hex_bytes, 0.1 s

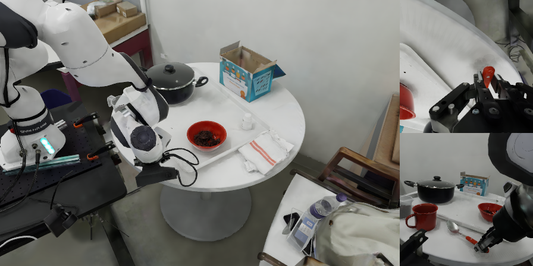R -177 833 713, -7 88 47, -97 4 -22, 17. Camera 855, 0 69 73, 100 0 0

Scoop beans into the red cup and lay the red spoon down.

7FA7FD802800800800FFF
